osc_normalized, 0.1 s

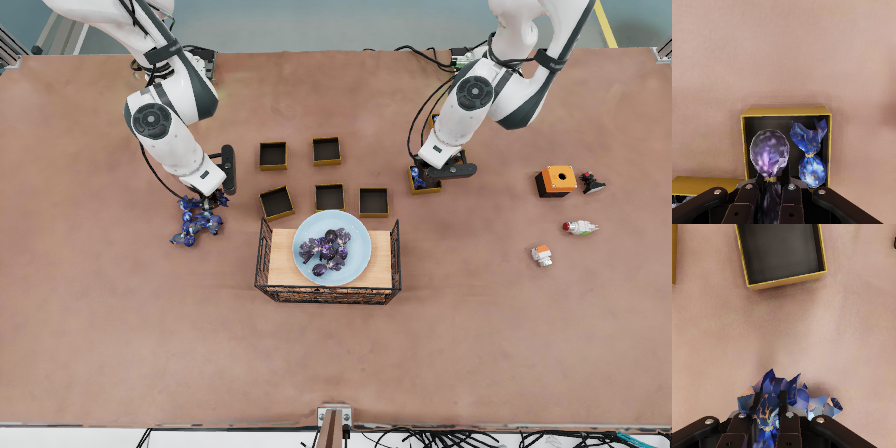R 434 -317 88, 0 0 -100, 99 16 0, 17. L 331 289 61, -9 0 -100, 9 -100 -1, 15. Camera 825 29 934, -35 -2 -94, 0 100 -2

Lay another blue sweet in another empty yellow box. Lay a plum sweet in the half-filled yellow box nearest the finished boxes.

[0.000, 0.000, 0.000, 0.000, 0.000, 0.000, 0.99, 0.001, 0.004, -0.026, -0.003, -0.002, 0.002, 1.00]
